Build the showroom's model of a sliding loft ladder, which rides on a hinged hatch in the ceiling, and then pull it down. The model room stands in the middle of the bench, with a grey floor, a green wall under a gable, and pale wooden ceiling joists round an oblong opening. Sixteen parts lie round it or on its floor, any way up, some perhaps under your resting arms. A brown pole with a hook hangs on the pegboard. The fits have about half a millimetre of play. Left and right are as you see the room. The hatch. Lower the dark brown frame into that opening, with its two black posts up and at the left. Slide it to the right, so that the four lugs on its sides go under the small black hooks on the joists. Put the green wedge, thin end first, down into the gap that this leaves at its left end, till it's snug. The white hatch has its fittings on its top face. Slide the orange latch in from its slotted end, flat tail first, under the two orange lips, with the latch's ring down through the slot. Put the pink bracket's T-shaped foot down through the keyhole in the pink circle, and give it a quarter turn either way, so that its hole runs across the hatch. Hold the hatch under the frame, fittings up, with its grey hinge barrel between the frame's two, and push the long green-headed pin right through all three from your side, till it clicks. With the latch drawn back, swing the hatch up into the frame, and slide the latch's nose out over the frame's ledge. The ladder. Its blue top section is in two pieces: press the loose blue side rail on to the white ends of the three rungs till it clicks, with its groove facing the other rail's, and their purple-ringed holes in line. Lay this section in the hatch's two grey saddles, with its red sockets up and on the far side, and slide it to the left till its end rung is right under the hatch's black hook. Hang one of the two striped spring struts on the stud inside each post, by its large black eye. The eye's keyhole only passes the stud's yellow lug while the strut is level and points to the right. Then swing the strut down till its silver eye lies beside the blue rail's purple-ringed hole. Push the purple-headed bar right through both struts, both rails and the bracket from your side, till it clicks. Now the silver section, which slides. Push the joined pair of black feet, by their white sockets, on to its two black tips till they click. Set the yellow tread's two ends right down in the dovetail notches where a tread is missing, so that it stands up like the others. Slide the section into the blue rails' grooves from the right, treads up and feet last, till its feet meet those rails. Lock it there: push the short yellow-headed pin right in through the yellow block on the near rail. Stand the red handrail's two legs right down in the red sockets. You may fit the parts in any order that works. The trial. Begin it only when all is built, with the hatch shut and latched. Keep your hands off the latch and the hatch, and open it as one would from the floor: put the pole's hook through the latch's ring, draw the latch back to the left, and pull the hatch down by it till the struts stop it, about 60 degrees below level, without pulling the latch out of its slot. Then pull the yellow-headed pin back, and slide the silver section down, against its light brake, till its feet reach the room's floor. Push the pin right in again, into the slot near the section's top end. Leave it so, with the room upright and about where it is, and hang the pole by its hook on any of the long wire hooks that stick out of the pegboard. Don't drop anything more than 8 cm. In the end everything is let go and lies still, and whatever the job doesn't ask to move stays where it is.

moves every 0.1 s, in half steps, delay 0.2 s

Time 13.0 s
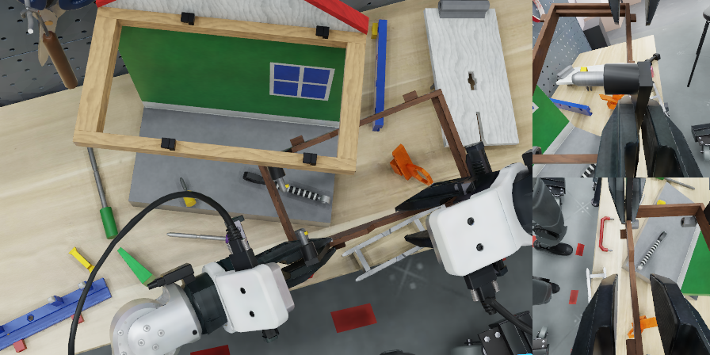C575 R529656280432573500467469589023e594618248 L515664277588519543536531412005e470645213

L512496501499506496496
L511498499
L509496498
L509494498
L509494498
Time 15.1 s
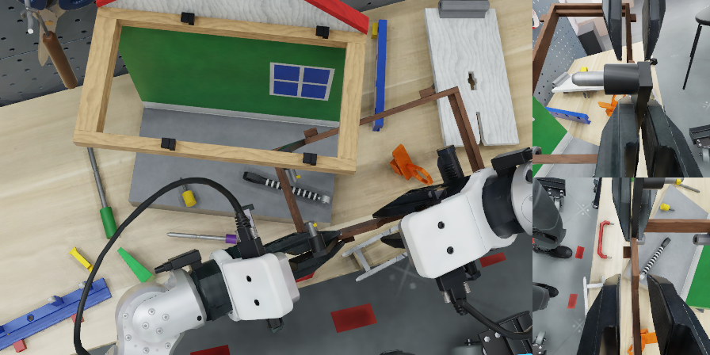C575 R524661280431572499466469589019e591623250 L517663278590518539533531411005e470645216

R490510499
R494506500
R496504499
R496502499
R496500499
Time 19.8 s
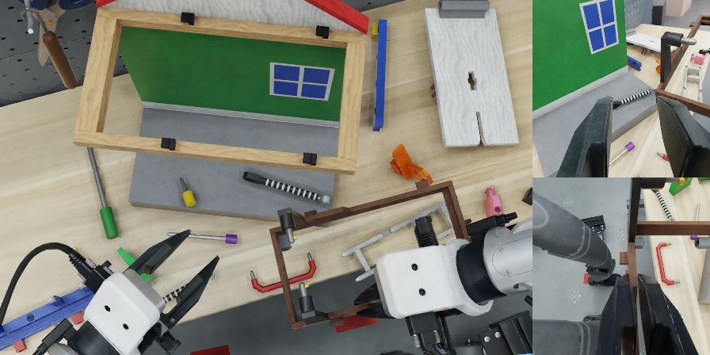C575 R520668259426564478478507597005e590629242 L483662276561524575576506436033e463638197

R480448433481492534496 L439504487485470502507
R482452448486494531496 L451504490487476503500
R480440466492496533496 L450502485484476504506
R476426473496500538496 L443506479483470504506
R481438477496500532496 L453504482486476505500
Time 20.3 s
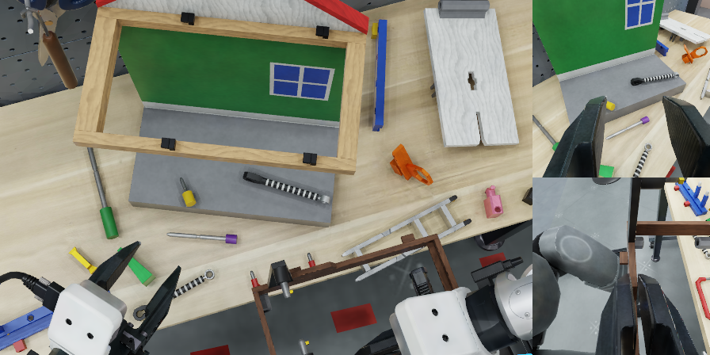C575 R517660248417547470472512595005e592628235 L474663274546532583587500451042e463635192

R480434489500504533496 L454502480486478507500
R480426499501506535496 L449504473482476508500
R482434497500506531496 L455504474484478506500
R482432506503508530496 L457504473483478508500
R482426512504510532496 L455504468481478510500
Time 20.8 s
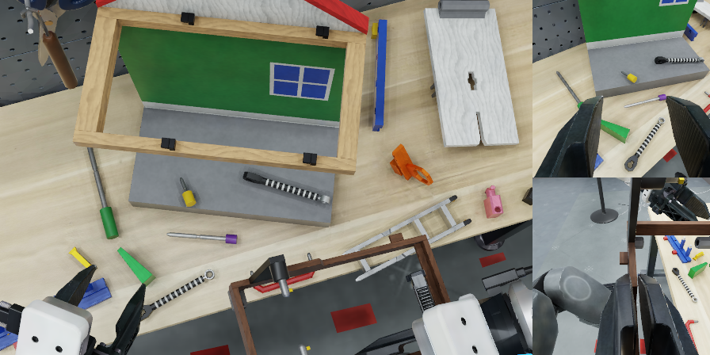C575 R513646248407527474474502596005e592628231 L464664269530544585595497468045e463631187

R484432513503508530496 L459504467481480510500
R487432517503510528496 L459504465481480510500
R486428523503512530496 L458504461479480511500
R486430523503512528496 L462504462479482511500
R487432528502514525496e497504520 L473500477487490509500
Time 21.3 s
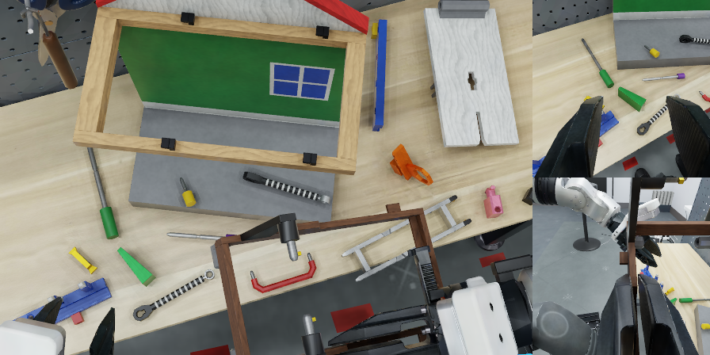C575 R510634253402511483482493598005e591629231 L458666263517555582598497482045e463627183

R487432534500514525496e497502526 L485498488494496507500
R488438530498512522496 L487498493497498505500
R487442536497514520496 L489500493
R483446543496516516496 L489500495
R481442551496516516496 L491500494
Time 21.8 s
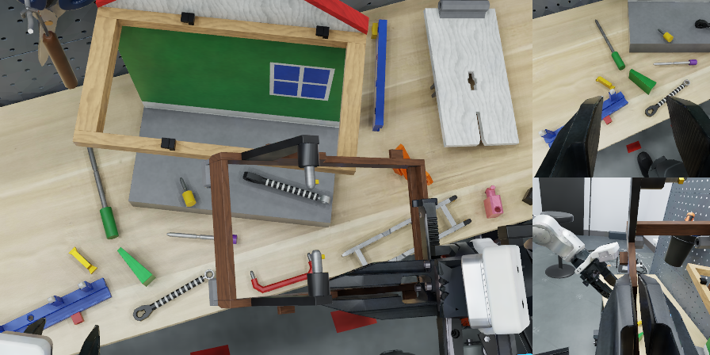C575 R507618262400493496497485599005e589631237 L455666259511561579599499487045e463625181

R488464532493510511496 L493500496
R482476537489508503496 L497500497
R473478549486510498496e482490562
R465472563486512498496e472484577
R477490544484508496496
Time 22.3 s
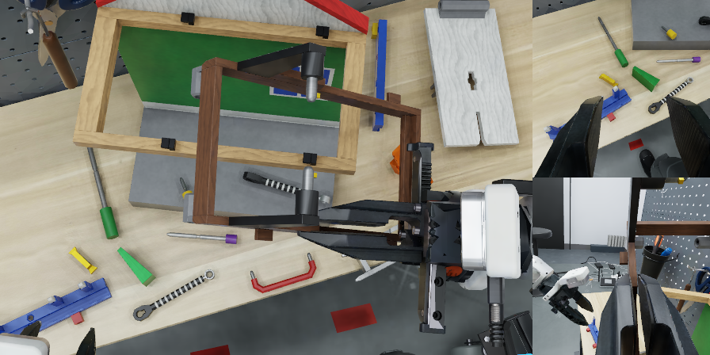C575 R503607273401486506508485599005e584632247 L454666259510562578599500488045e463624181

R468504544483506487496
R455508548481506479496
R449506553481504477496
R448524549478502465496
R447530544479502460496
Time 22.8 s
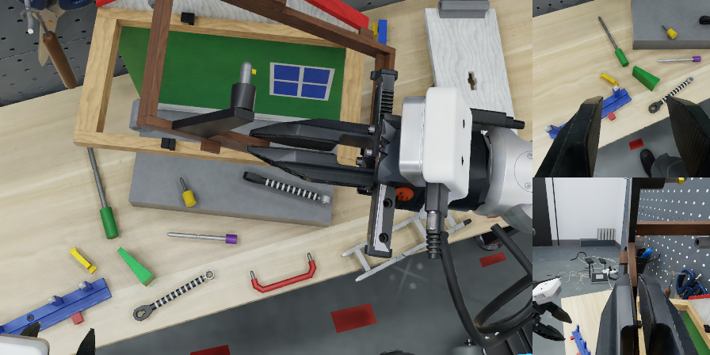C575 R494603284401495512513492599005e576626263 L454666259509562578599500488045e463624180

R452534533481500454496
R460540527483500452496
R472540520485500453496
R480534515487500455496
R489530512490500458496
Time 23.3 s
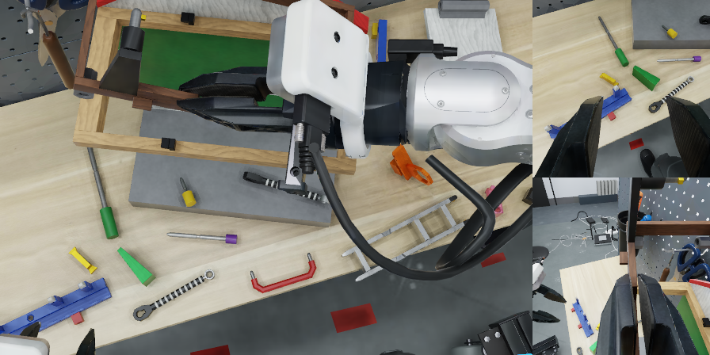C575 R484608291404527511511497599005e565614276 L454666259509562578599500488045e463624180

R494526509491502461496
R499532506492502473496
R500538502495500486496
R500526502
R498518501
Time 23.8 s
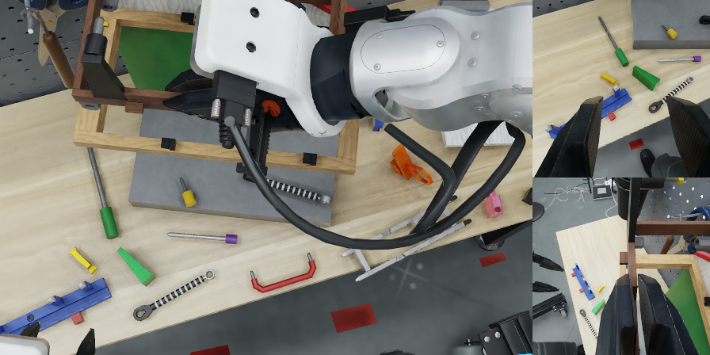C575 R483614292414549510511499599005e559606280 L454666259509562578599500488045e463624180

R498514501
R498518500
R498508501
R496506501
R496508501
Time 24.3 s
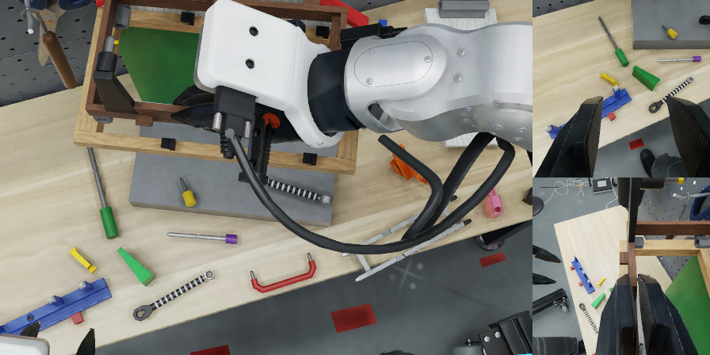C575 R483619292414551509511500599005e560609279 L454666259509562578599500488045e463624180

R498512501
R498510500
R496508499
hold
R498498501
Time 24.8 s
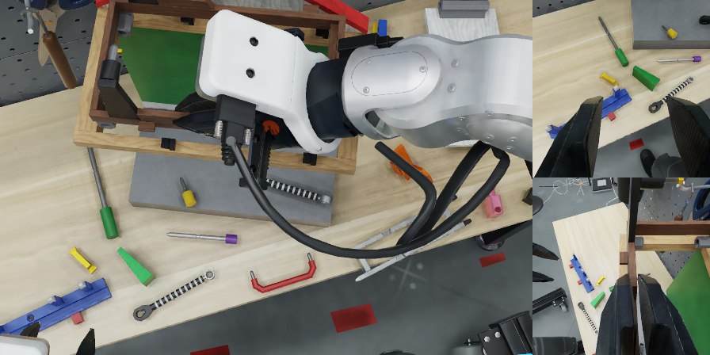C575 R483623292414551509511500599005e560611278 L454666259509562578599500488045e463624180

R496496499
R496496499
R498496501
R498496500
R498496501
R498496501
R498496501
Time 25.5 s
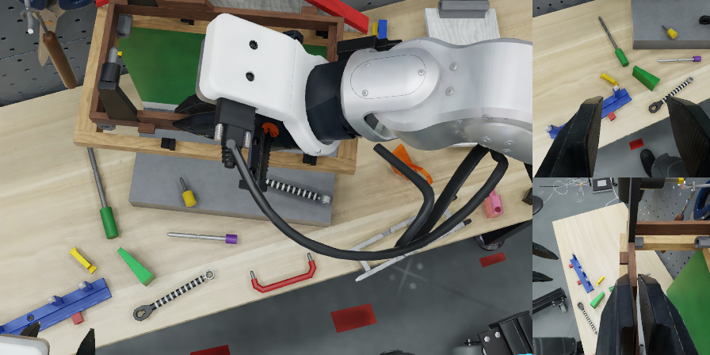C575 R483623292414551509511500599005e560612278 L454666259509562578599500488045e463624180

hold
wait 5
R500506500
R500512502500502502496
R499516504
R498514500
